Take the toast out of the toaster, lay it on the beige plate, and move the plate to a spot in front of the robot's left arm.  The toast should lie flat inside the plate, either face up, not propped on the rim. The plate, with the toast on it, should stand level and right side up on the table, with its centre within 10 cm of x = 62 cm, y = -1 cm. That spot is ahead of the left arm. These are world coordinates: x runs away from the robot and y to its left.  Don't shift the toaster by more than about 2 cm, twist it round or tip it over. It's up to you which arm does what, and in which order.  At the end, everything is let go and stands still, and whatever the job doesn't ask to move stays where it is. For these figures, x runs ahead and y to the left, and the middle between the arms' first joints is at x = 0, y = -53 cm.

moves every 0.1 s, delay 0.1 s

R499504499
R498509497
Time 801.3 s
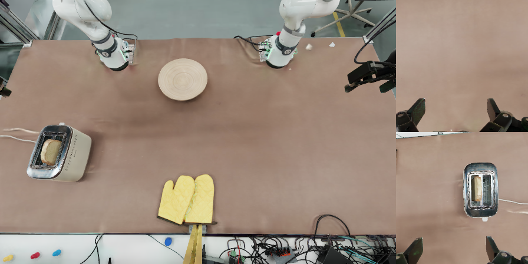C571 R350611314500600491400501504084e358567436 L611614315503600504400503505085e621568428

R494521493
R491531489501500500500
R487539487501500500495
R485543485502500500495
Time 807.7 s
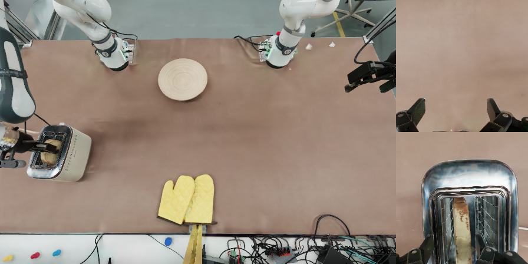C571 R332688291500600501400500505059e353582403 L611614315503600504400503505085e621568428

R503504505499500500460
R503502506500500500460
R503501506500500500460
R503501506500500500473
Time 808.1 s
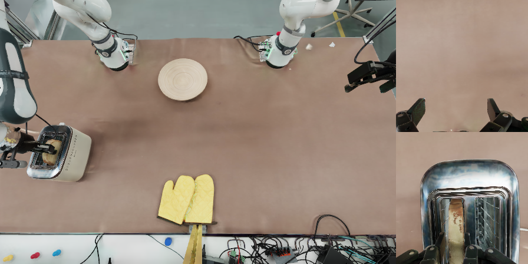C571 R332689291500600500400500505019e353582403 L611614315503600504400503505085e621568428

R503501506500500500481
R503501506500500500482
R503501506500500500483
R503501506500500500483
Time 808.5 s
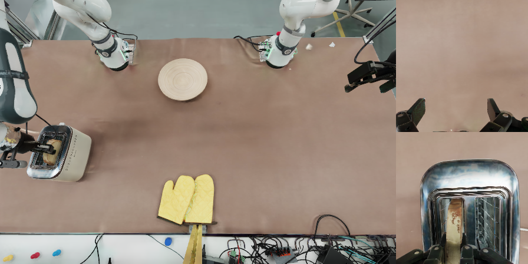C571 R332689291500600500400500505016e353582403 L611614315503600504400503505085e621568428

R503500506
R503499506
R503499506
R502500506
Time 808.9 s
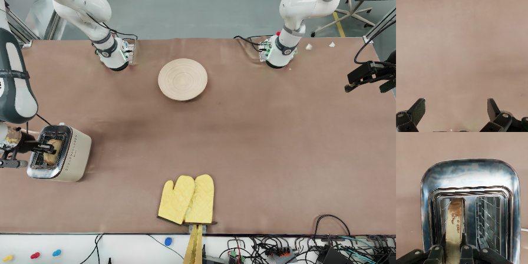C571 R332690291500600500400500504016e353582404 L611614315503600504400503505085e621568428

R501500504
R500500503
hold
hold
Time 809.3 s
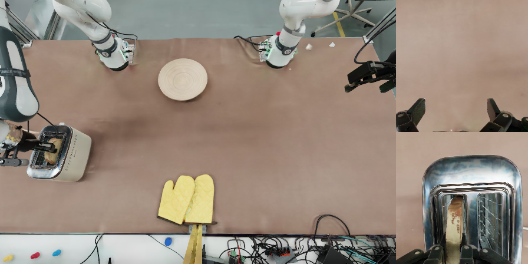C571 R333690292500600500400500504016e353581404 L611614315503600504400503505085e621568428

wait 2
R499496501
R499492502
R499482504
R499472505
R499459504
R498450502
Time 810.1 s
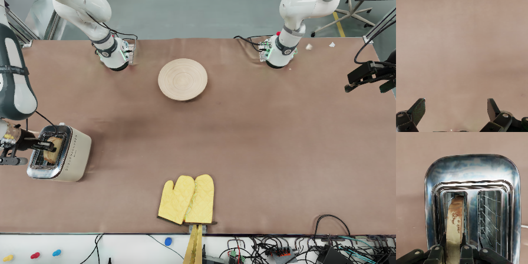C571 R333685294500600500400500504016e353580407 L611614315503600504400503505085e621568428

R497445500
R497443497
R496444496
R495445495
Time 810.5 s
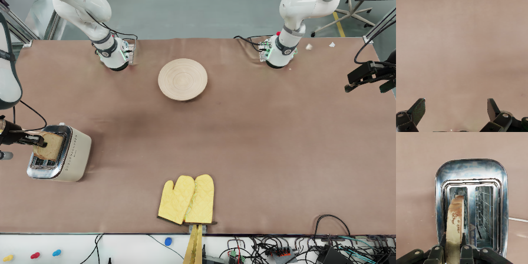C571 R334670295500600500400501504016e354576411 L611614315503600504400503505085e621568428

R496448495
R496449496
R501457501499499502490
R506464506498498503490
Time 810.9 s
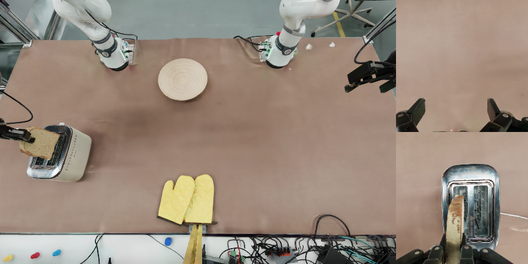C571 R335656295501600499400501503016e355575415 L611614315503600504400503505085e621568428

R516475515497495504490
R524484523497493505490
R528491531496491506490
R529494534495490507490
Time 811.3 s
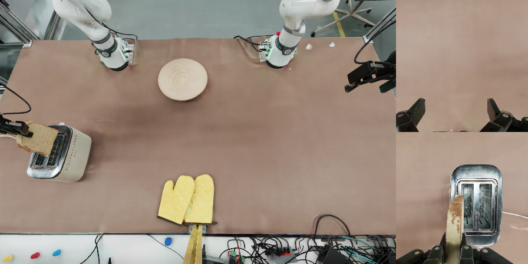C571 R342651300500600497400500498016e356571422 L611614315503600504400503505085e621568428

R528495536494490508490
R528496536493489508490
R527497535493489508490
R527498534493489507490
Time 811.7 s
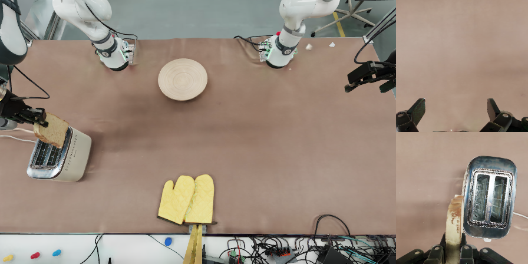C571 R352652309496600493401495489016e359567433 L611614315503600504400503505085e621568428

R526500533492489507490
R525501531492489508490
R525503530491488508490
R526504530491488508490
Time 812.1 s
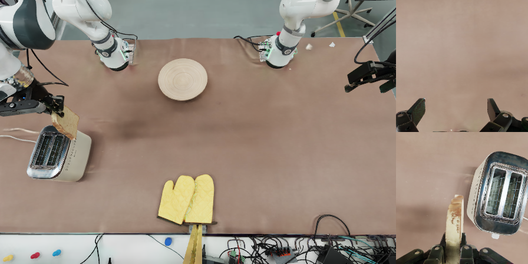C571 R363655321491599486404488476016e361565448 L611614315503600504400503505085e621568428

R526505529491488508490
R526504529491488508490
R527504528490488507490
R527503527490488507490
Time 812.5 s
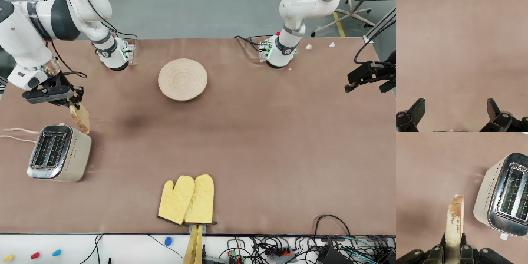C571 R372659329488597479408481465016e362565459 L611614315503600504400503505085e621568428

R527502527490489507490
R528501527490489507490
R529501526490489507490
R530500526489489506490
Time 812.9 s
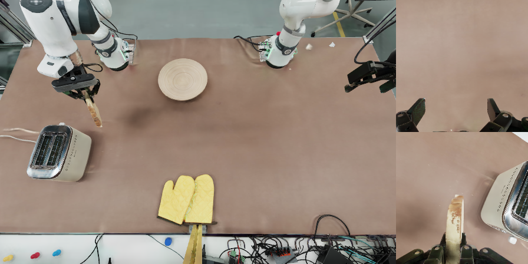C571 R382665340485595471416473453016e362567470 L611614315503600504400503505085e621568428

R530500525489489506490
R530500525489489506490
R531499525489489506490
R532498524489489505490
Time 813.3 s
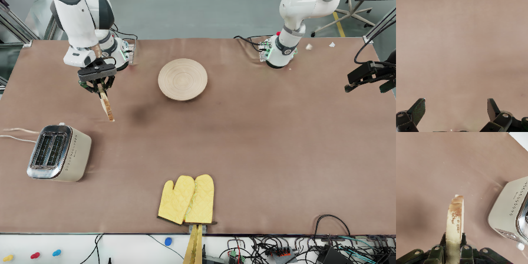C571 R391670349484592464424466445016e362569478 L611614315503600504400503505085e621568428

R533498524489489505490
R534497524489489505490
R534497524488489505490
R535497524488488505490
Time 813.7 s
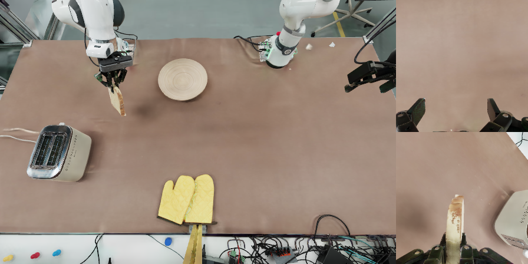C571 R400675358484589456433458439016e361571485 L611614315503600504400503505085e621568428

R536497524488488504490
R537496524489488504490
R538496523489488504490
R539496523489488504490
